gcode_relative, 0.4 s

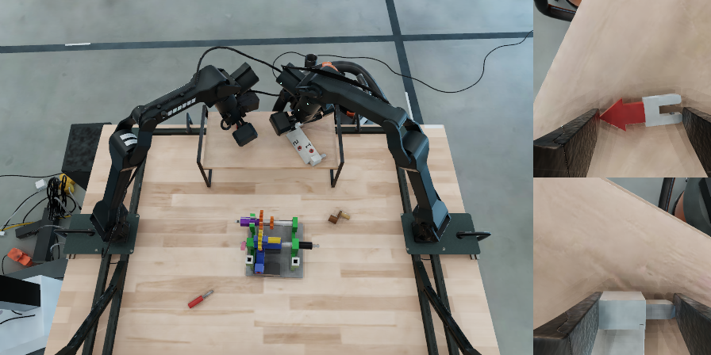R 297 -80 167, 19 20 -96, 48 -87 -9, 48. L 289 90 161, 9 -18 -98, -88 -48 0, 57. Camera -295 -10 1042, 43 2 -90, 0 -100 -2

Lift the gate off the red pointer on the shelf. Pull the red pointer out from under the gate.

T1 G91 G1 X-0.5 Y-0.3 Z23.9 A0.8 B-0.5 C0.1 S36.4
T2 G91 G1 X-0.1 Y0.2 Z23.9 A0.5 B0.0 C0.0 S45.7
